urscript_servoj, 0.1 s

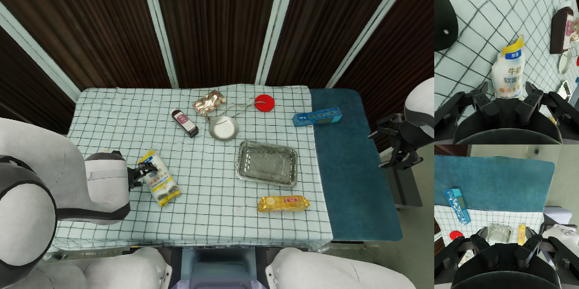R joints -10 -23 -26 -144 -2 117 11, 330 -466 275, -1 17 -99, -100 -2 1, 85. L joints 4 0 5 -166 -88 155 16, 317 272 53, 27 -39 -88, 48 -74 47, 85. Camera 80 0 865, 42 0 -91, 0 -100 -1
servoj([-0.1752, -0.3999, -0.4497, -2.5063, -0.0343, 2.0396, 0.1952]) # right
rq_move(1) # right
servoj([0.0677, 0.0044, 0.0953, -2.9016, -1.5430, 2.6988, 0.2799]) # left
rq_move(1) # left

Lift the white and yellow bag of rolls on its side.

servoj([0.0643, 0.0309, 0.0917, -2.8872, -1.5670, 2.6985, 0.3018]) # left
